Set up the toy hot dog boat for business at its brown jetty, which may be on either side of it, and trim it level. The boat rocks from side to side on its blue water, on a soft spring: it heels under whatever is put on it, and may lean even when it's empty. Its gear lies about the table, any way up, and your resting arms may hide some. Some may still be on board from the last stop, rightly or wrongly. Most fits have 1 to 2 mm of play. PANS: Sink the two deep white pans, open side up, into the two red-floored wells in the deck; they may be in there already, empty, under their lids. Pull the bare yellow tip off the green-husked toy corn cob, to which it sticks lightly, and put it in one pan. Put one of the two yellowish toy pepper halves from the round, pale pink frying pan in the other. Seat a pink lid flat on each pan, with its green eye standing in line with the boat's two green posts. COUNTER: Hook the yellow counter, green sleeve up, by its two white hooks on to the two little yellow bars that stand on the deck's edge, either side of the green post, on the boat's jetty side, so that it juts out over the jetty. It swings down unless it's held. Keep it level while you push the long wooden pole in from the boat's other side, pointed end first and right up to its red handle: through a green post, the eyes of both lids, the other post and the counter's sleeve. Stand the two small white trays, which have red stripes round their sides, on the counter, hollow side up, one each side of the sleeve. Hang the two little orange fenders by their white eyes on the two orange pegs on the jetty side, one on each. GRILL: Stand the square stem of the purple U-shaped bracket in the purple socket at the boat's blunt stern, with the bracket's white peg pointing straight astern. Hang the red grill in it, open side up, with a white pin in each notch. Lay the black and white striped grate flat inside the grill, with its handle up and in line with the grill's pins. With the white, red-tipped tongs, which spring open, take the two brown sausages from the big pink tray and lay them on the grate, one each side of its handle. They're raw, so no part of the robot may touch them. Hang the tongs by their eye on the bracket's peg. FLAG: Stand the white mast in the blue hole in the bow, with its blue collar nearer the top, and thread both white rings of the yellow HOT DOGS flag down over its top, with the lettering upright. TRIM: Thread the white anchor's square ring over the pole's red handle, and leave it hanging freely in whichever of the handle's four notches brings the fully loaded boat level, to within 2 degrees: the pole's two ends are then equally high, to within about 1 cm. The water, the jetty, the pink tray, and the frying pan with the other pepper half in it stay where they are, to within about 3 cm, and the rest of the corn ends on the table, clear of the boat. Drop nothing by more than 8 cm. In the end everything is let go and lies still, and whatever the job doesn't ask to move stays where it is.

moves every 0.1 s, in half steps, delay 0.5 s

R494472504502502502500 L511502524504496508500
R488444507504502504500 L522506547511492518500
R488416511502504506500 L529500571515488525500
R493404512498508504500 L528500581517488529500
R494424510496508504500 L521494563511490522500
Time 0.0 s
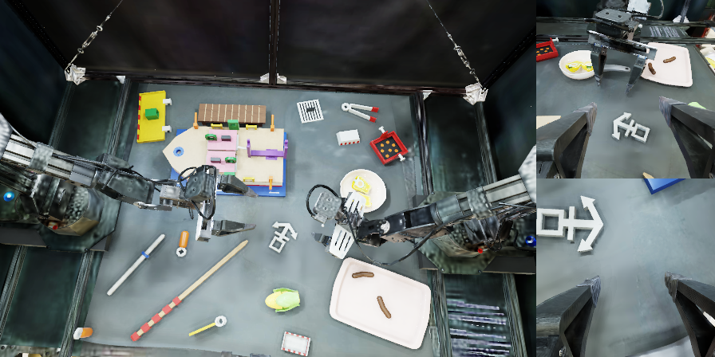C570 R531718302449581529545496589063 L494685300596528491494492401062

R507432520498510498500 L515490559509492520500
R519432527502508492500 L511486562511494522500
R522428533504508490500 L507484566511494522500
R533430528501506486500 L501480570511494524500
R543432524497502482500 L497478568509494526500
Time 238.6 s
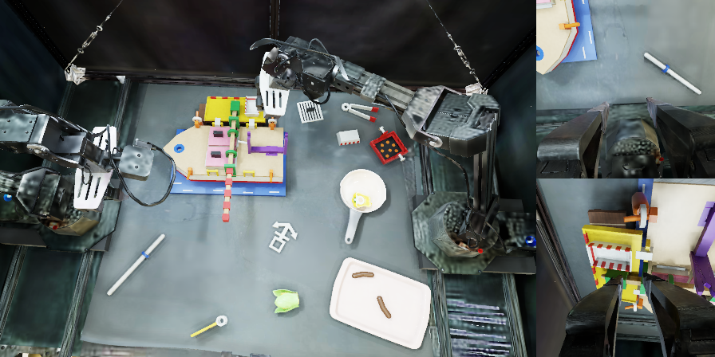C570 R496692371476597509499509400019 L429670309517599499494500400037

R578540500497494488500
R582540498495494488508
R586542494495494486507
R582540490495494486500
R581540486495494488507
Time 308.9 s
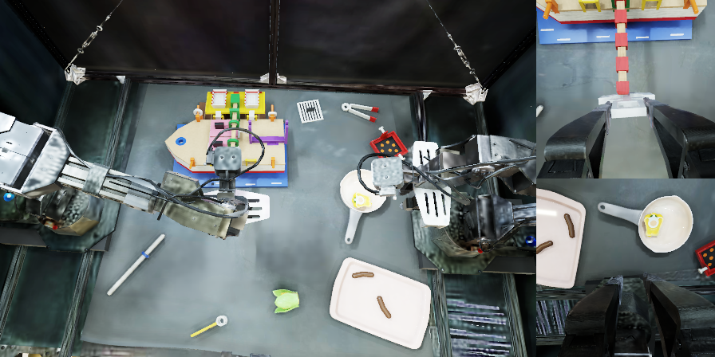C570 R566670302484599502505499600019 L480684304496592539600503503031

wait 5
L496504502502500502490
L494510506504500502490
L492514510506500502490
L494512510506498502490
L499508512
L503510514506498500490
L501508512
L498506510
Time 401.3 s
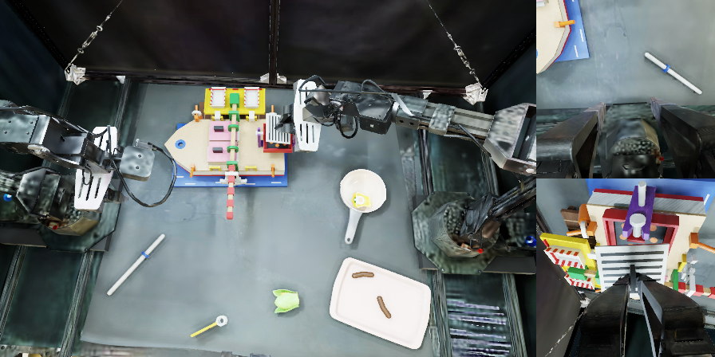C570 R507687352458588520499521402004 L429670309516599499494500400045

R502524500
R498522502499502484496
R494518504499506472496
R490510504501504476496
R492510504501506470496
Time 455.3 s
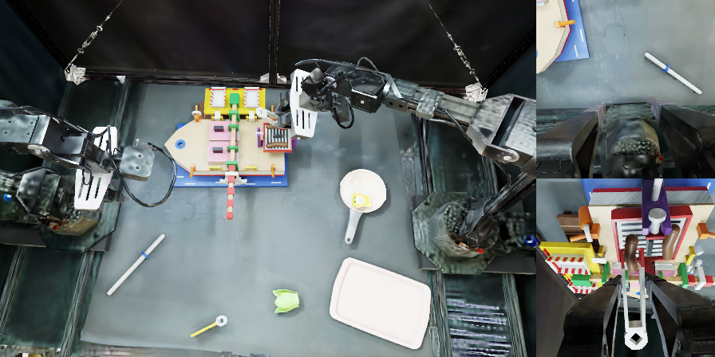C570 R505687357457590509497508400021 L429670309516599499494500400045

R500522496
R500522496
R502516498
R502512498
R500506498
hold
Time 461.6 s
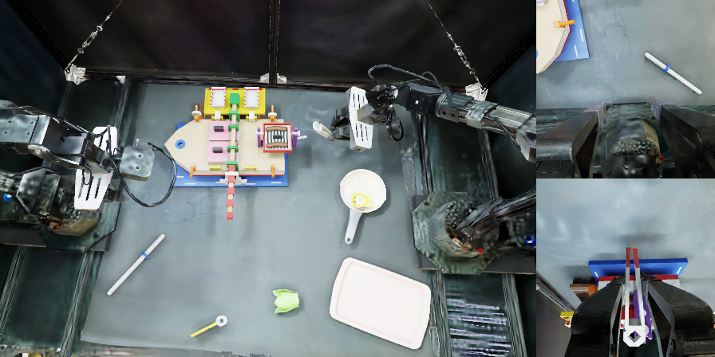C570 R539703356455589503498502400014 L429670309516599499494500400045

R507530484494496494490
R507528484494498494490
R505520488496498496490
R504512492496498498504
R502506496
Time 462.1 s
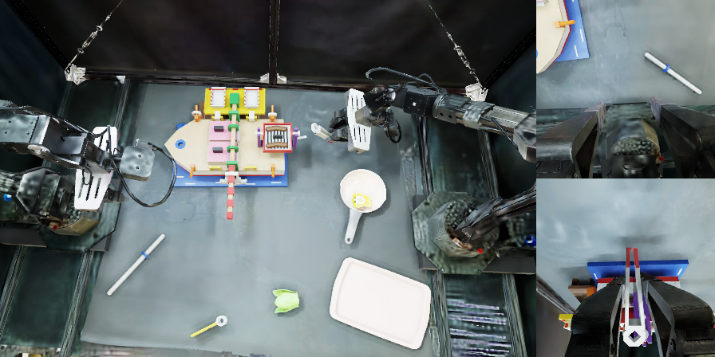C570 R538704355455589503498502400014 L429670309516599499494500400045

R502504498498500500490
hold
hold
R500500502500500500504
R500498502500500500490
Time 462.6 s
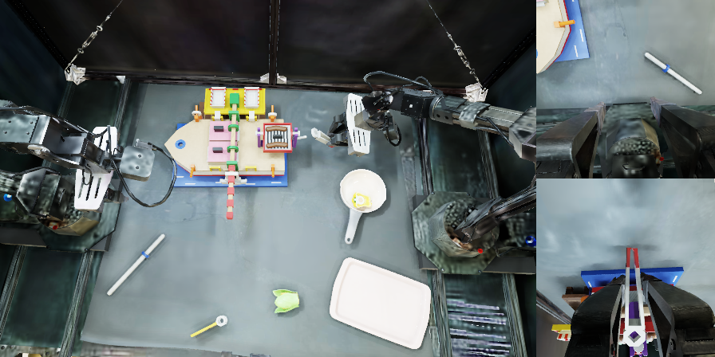C570 R539708353457590500499499400014 L429670309516599499494500400045

R492502502506496506495
R488504505512492509495
R490504504510496508495
R488504503506498506490
R486504499506496506490
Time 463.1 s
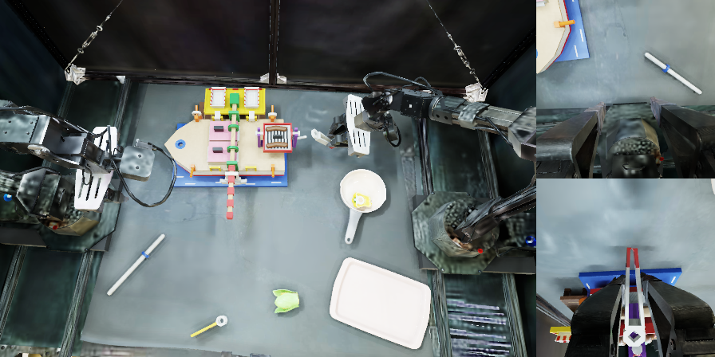C570 R539708353457590499499499400014 L429670309516599499494500400045

R486506497506494506504
R486506497504496504500
R486506497502498502490
R490504496
R492500496500500502504
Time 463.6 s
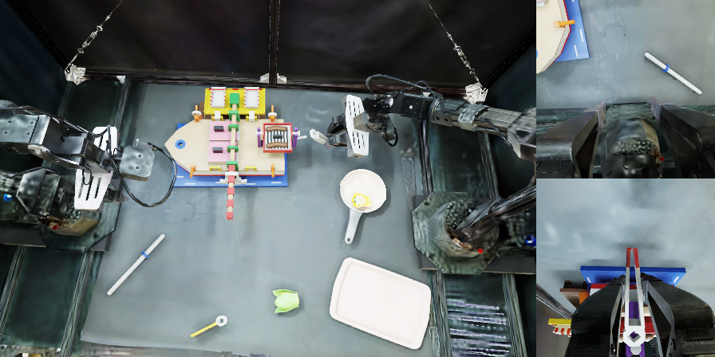C570 R537709354452588503503505400014 L429670309516599499494500400045

R494498498
R496498496500500500490
R496500498
R496498498500498500504
hold
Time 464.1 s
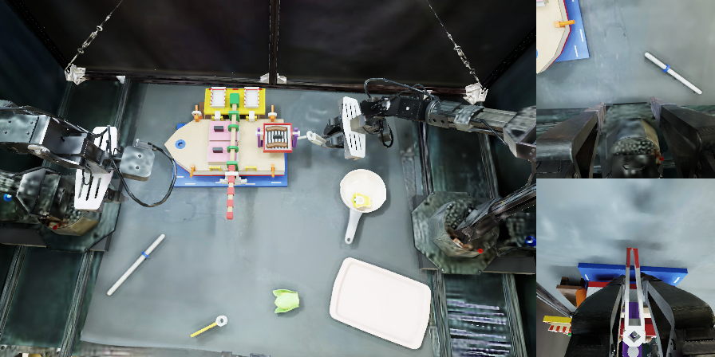C570 R535710354451587504505507400014 L429670309516599499494500400045

R498498500500500500490
hold
R496496500502500500504
R498498500
R498498502500500500490
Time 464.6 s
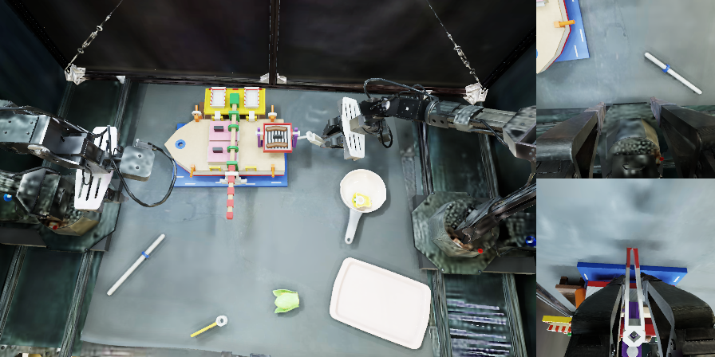C570 R535710354450587504505507400014 L429670309516599499494500400045

R498498504
R500498502500500502504
R500498502
R502500504500500500490
R502500504
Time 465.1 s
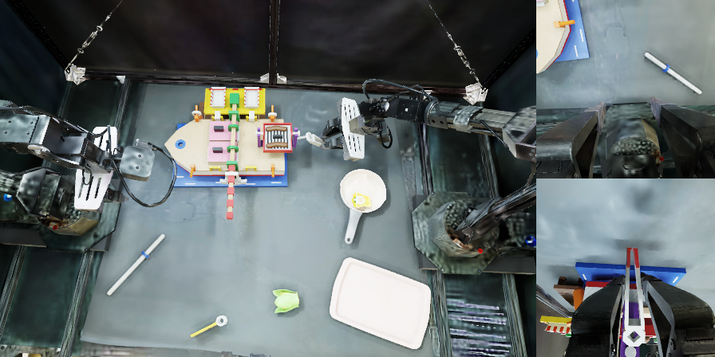C570 R534710353451587504505507400014 L429670309516599499494500400045

R502500502500500500504
hold
R500502502500498500490
R498502502
R496504502500502500504
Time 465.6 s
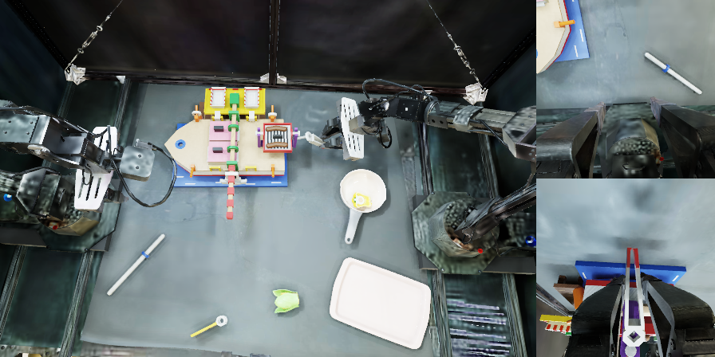C570 R534710353450587504505507400014 L429670309516599499494500400045

R494502500
R492504500500502500490
R490504498
R488504497500498500504
R484504495
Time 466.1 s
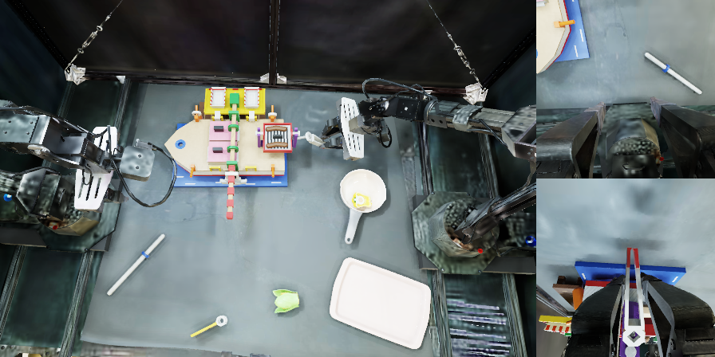C570 R534710353450587503506507400014 L429670309516599499494500400045

R500500500500500500490
R500500500
R500500500500500500504
hold
R498498498500500500490
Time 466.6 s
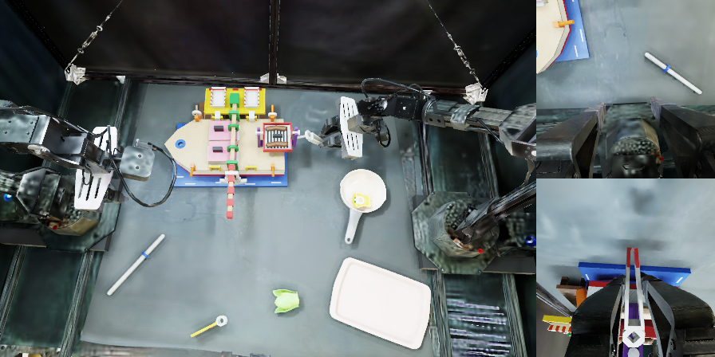C570 R533711355451587504505508400014 L429670309516599499494500400045

hold
R506498500500500500504
R510496500
R514496499500502500490
R518496499
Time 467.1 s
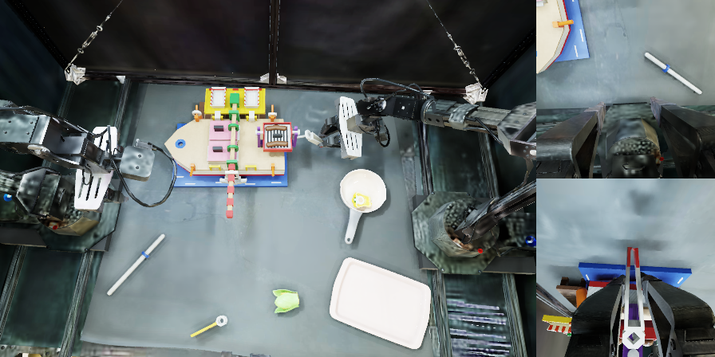C570 R533711355451587504505508400014 L429670309516599499494500400045

R520498495500500500504
R516494495
R512492495500500500490
R510494494
R508496494500500500504
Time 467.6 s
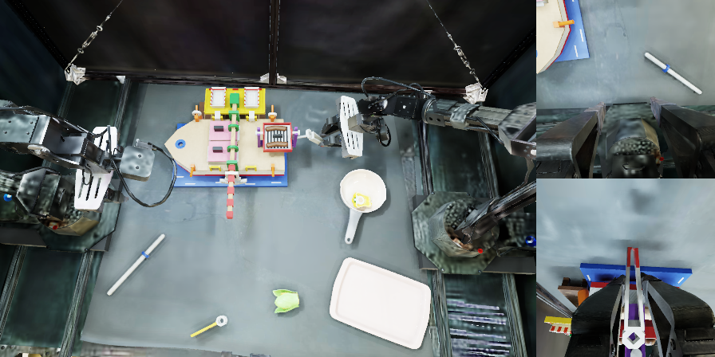C570 R534711355451587504504507400014 L429670309516599499494500400045

R508500496
R508500496500500500490
R508500494
R506500496500500500504
R504500496
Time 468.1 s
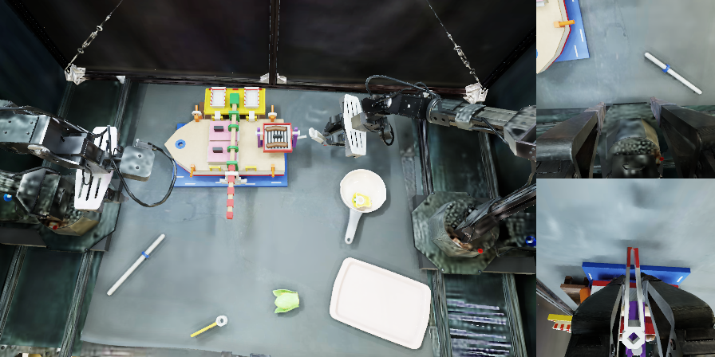C570 R536709355450587505504508400014 L429670309516599499494500400045

R502500498500500500490
hold
R502500500500500500504
hold
R500500500500500500490
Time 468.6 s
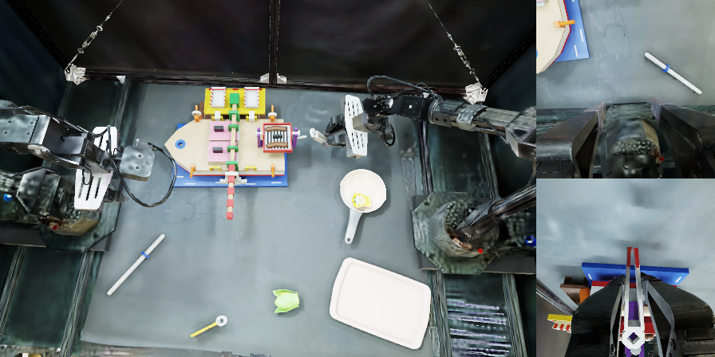C570 R536709355450587505504508400014 L429670309516599499494500400045

hold
R500500498500500500504
R492494492502500494500
R483486489504500490490
R479486489504498490490
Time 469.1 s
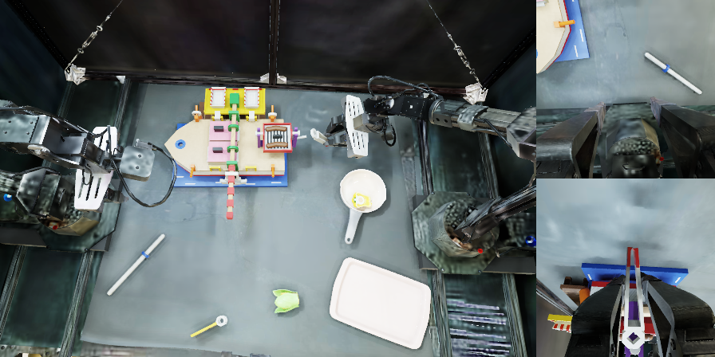C570 R537709355450587505504508400014 L429670309516599499494500400045

R478488493506498494504
R486496501
R492502504502500498490
R494502506
R492500502500500500504
